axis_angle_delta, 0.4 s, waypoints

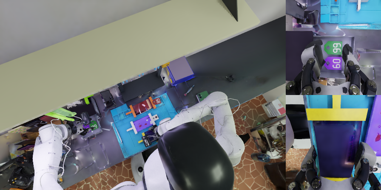R 199 0 32, 0 31 -95, 100 1 0, 89. L 414 336 197, 4 -63 -78, -100 -3 -3, 40. Camera 190 89 1228, 24 -11 -96, -41 -91 0

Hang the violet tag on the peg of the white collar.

right position: 0.0 0.0 0.0; rotation: -0.01 -0.39 0.92 0.1; gripper: 6.8
left position: -0.6 1.7 -0.8; rotation: 0.99 0.10 -0.12 19.6; gripper: 4.2
